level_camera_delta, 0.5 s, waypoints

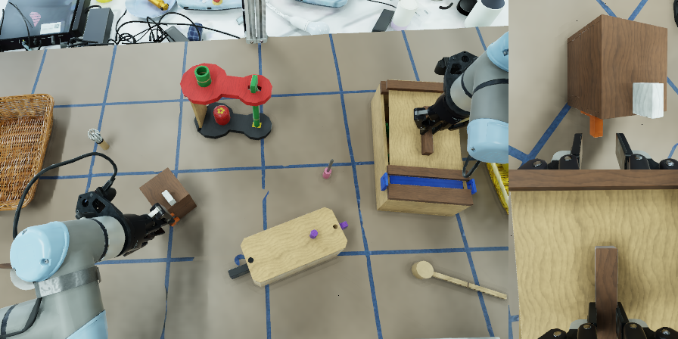R 388 693 413, 2 99 16, 99 0 -10, 19. L -236 719 193, 27 89 36, 69 -44 57, 34. Camera 817, -4 91 41, 100 4 0

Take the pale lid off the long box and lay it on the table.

R500305504500500500481 L500500500500500500499
